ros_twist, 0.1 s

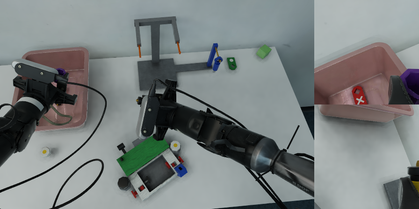R 359 -6 195, 65 55 -52, 74 -29 61, 20. L 461 219 207, 89 -21 -41, -33 -90 -27, 29. Camera 95 1 703, 45 -5 -89, -12 -99 0

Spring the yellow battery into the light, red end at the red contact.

right_twist: {linear: {x: -0.028, y: 0.000, z: -0.066}, angular: {x: -0.39, y: 0.15, z: 0.08}}
right_gripper: {position: 0.005}
left_twist: {linear: {x: 0.001, y: 0.097, z: -0.051}, angular: {x: 0.08, y: 0.30, z: 0.29}}
left_gripper: {position: 0.015}
